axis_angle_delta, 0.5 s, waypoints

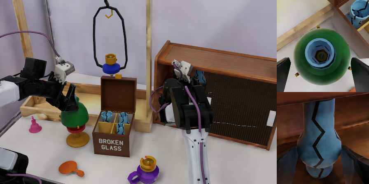R 552 -187 213, 87 -44 21, -45 -89 0, 59. L 294 242 198, 75 -38 -53, -46 -89 -1, 82. Camera -545 -301 884, 79 26 -55, 31 -95 0

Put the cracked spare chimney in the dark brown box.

right position: -0.4 0.1 1.2; rotation: 0.23 0.81 -0.54 0.2; gripper: 4.4
left position: -2.8 1.4 4.3; rotation: -0.16 -0.75 -0.65 1.1; gripper: 8.2
